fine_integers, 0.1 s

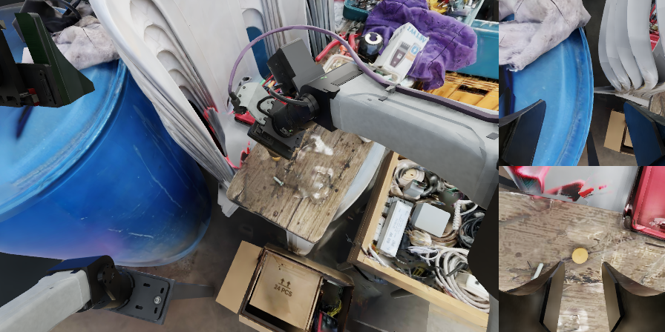R 357 52 58, 13 54 -83, 98 -18 4, 41. L 276 364 305, 82 1 -57, 2 -100 0, 87. Camera 62 0 558, 42 18 -89, 20 -97 -10
35719,5220,5797,-20778,-17503,-6618,4064,27554,36364,30459,-27831,-238,-14495,8700

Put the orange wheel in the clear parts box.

35708,5204,6081,-20800,-17504,-6652,4136,27560,36350,30486,-27826,-225,-14511,8700
